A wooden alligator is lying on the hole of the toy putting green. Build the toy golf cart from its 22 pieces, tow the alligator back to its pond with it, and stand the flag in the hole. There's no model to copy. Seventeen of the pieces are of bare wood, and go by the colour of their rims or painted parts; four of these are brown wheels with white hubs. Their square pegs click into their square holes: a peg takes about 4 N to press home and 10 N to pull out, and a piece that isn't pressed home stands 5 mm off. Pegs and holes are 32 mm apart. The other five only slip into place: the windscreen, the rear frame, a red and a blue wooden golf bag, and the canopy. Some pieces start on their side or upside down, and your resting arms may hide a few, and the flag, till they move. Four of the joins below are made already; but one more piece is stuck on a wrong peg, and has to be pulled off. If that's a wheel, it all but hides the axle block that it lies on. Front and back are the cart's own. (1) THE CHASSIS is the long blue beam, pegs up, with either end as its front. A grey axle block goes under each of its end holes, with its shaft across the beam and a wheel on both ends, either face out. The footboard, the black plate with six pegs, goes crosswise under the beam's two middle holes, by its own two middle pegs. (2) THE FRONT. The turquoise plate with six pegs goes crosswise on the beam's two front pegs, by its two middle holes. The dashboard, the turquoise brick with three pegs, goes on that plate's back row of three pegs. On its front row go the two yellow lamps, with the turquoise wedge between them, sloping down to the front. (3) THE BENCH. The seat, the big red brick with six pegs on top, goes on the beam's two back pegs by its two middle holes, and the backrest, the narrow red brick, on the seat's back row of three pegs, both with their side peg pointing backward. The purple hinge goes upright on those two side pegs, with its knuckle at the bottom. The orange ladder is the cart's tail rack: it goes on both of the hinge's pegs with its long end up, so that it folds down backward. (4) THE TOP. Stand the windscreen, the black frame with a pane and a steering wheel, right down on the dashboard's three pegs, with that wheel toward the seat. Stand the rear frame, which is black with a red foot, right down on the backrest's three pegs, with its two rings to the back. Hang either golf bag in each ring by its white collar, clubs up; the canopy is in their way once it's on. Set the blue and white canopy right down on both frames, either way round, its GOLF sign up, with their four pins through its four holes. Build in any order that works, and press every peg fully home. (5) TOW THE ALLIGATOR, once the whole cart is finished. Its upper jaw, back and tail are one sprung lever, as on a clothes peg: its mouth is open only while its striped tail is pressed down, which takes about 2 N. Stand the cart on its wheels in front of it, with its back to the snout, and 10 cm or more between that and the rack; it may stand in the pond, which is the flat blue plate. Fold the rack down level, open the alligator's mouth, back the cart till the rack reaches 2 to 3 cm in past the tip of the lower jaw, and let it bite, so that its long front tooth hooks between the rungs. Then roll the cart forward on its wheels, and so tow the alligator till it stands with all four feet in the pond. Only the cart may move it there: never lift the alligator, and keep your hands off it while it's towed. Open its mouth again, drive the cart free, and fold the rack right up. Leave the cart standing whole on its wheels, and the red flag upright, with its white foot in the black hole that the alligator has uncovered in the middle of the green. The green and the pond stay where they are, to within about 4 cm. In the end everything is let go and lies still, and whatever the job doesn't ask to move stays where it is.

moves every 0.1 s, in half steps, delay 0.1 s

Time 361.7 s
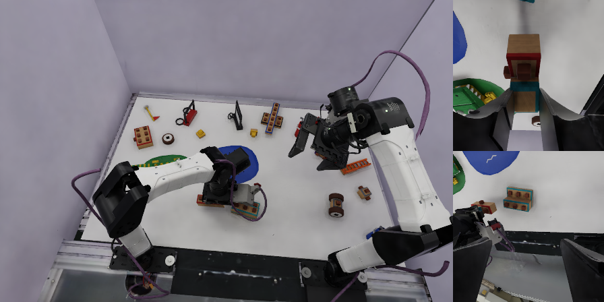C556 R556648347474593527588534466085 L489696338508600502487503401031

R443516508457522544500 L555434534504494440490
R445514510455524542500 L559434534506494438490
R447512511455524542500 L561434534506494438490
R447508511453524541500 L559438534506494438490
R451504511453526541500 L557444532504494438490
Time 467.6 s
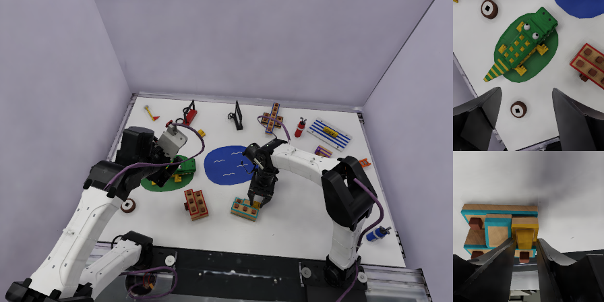C556 R531710338497599489594499467025 L451664351522572567576530443067

R499470512508498505500
R499470512508498505500
R499474510508498505500
R499480506506500505500
R500488504
R500496502
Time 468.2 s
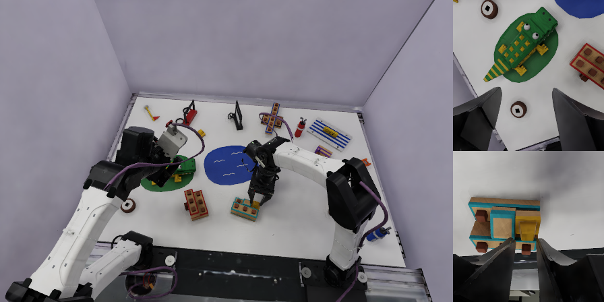C556 R530706339494600492595503468025 L451664351522572567576530443067

hold
hold
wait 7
R496502498500500500475
R494502495500500500475
R496502496500500500486
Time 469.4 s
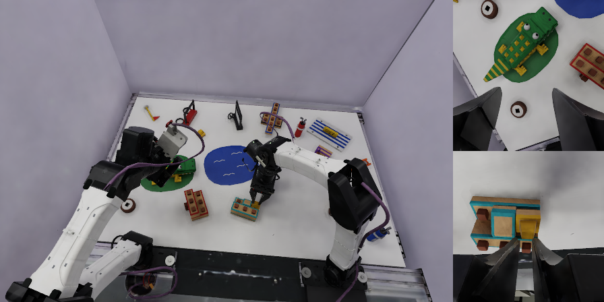C556 R531706339494600492595503468000 L451664351521572567576530443067

R496502498
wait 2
R498506498
R498512498
R498514498
R498516498
R500520498500500498500
R504526498498500496500
R508534497499500494500
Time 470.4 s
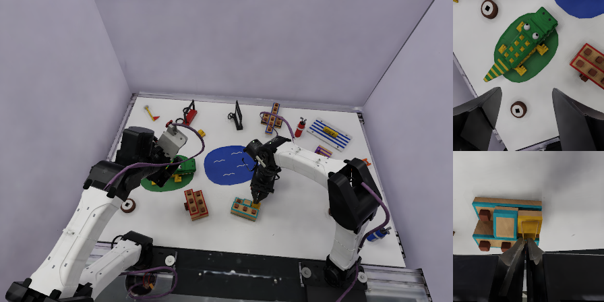C556 R530706340494600493595504468000 L451664351521572567576530443067

R512542497499500492500
R515548495497500490500
R517550496497500488500
R515544495497500490500
R517544494497500488500
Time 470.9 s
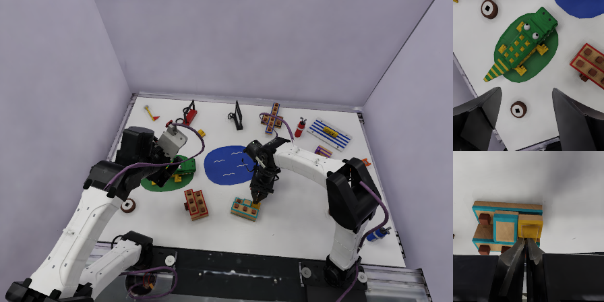C556 R530707340494600493595504468000 L451664351521572567576530443067

R513534491497500492500
R509526491497500494500
R505516490496500496500
R503506488496500498500
R503498490
R501490490
R503490490
R501492492
R501494494
R498494496
R498494496
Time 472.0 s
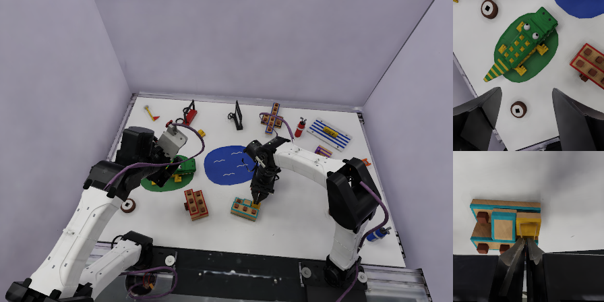C556 R531707340495600492595503468000 L451664351521572567576530443067

R498494496
R498496496
R498496496
R498496498
R498496498
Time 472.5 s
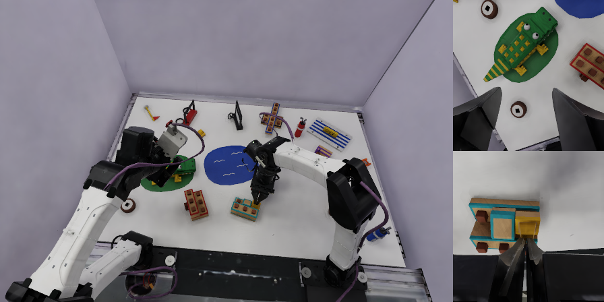C556 R531707339495600492595502468000 L451664351521572567576530443067

hold
hold
hold
hold
hold
hold
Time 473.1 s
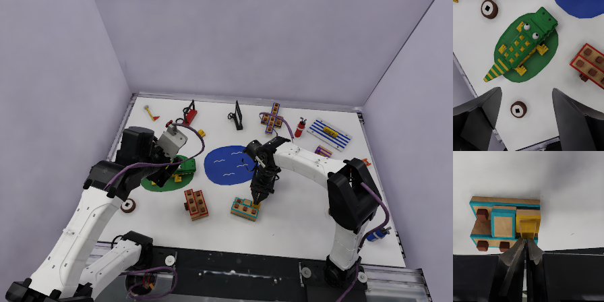C556 R531706339495600492595502468000 L451664351521572567576530443067

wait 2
R498508500
R496512498
R500522498500500498500
R502530500500500496500
R508538503501500494500
R512546501499500492500
R516552500499500490500
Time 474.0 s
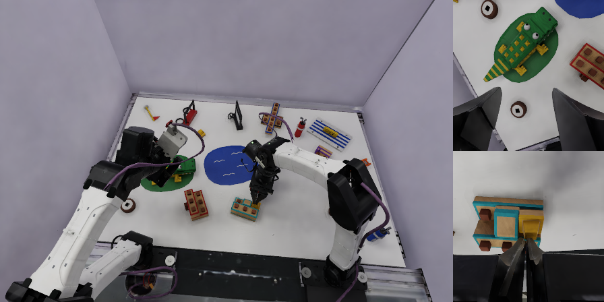C556 R530707339494600493595503468000 L451664351521572567576530443067

R518556500497500488500
R522560500497500486500
R526564501498500484500
R526562499496500481500
R526562499496500481500
R526562499496500483500
R522552498495500485500
R519544496495500489500
R515538495495500491500
R513532495495500491500
R513532495495500491500
R513532495495500493500
R510532497497500494500
R510532497497500494500
R510532497497500494500
R510532497497500494500
R513532495495500491500
R513530495495500491500
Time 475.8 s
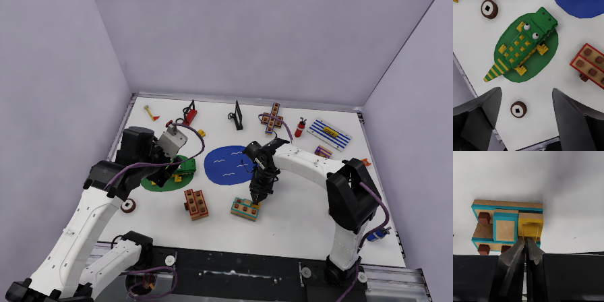C556 R530708339494600494595503468000 L451664351521572567576530443067

R513530495497500492500
R512524497497500494500
R512522497499500494500
R512522497499500494500
R512522497499500494500
R512522497499500494500
R512522497499500494500
R512522497499500494500
R512522497499500494500
R512522497499500494500
R512522497499500494500
R512522497499500494500
R508514499498500496540 L509508529496504500471
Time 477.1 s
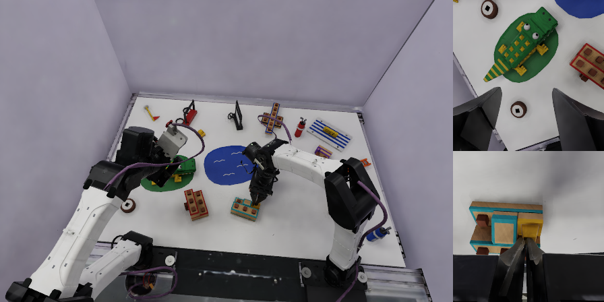C556 R530709339495600493595503468000 L451664351521572567576530443067

R504508500500500498540 L518514556492506499471
R502502500500500498540 L526518577490508497479
R521486494497500490515 L533516592492510495500
R525466493497498488511 L537508592497510492500
R529450491497498488505 L537498590503512490500
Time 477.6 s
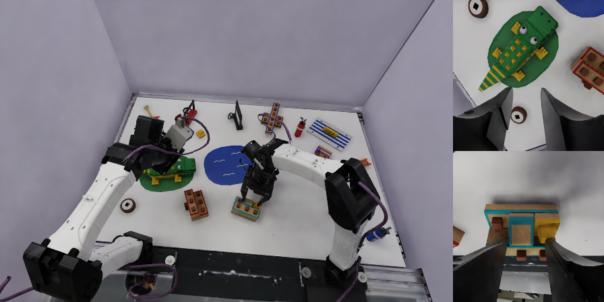C556 R527708340491599494594507467051 L454672362521580556574524438038

R544442499501494490500 L538498594503512488500
R557436510506490497500 L536508594501512490500
R571436511508488499500 L535512592499512490500
R589444515512484501500 L535514590499512490500
R597458510512480499500 L535512590499512490500
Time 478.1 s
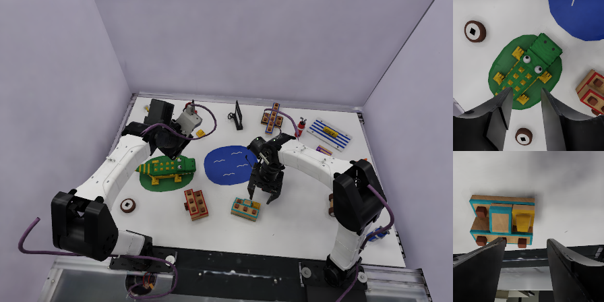C556 R536701342494600495595504469051 L459678378526583550572518433038

R604474505510476497500 L535514590499512492500
R602482509510474497500 L535516588499512492500
R601484513512474499500 L533520586497512492500
R597484516514472499500 L531522584495512491500
R597484518516472500500 L531522584495510491500
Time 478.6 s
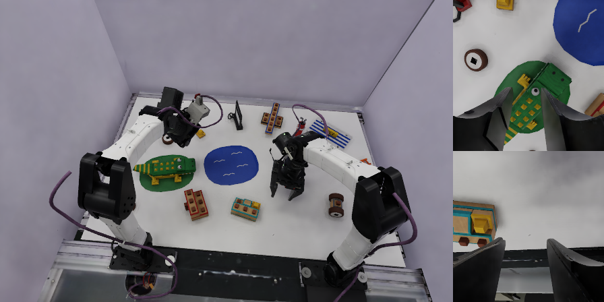C556 R556700342496600497597503477051 L465685394529585544569514429038

R594484522518472500500 L530526582493510491500
R594486522518472500500 L531528574491512491500
R594488522518472500500 L527532569489512491500
R594488522518470500500 L526536563487512493500
R594488524518470500500 L524540559485510494500
